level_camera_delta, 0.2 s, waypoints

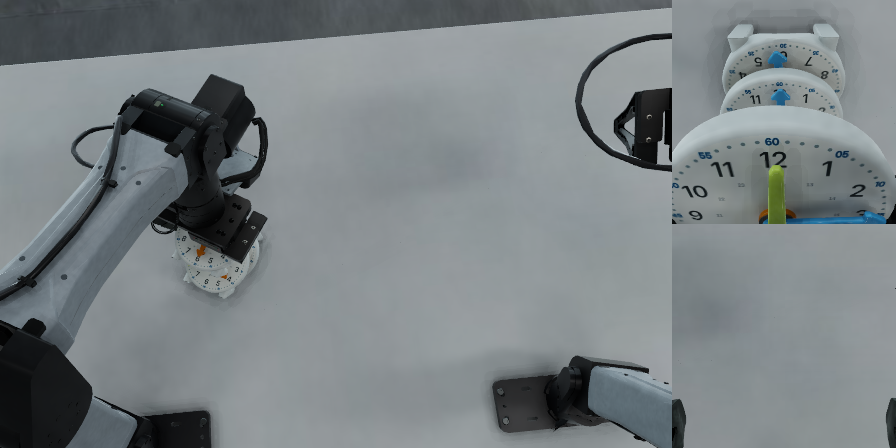R 343 500 257, -5 88 47, 99 0 10, 98. L -166 687 185, -8 99 -14, 91 1 -42, 93. Camera 802, 0 96 28, 100 0 0

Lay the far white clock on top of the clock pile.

R500500500500500500501 L499521496494500503490
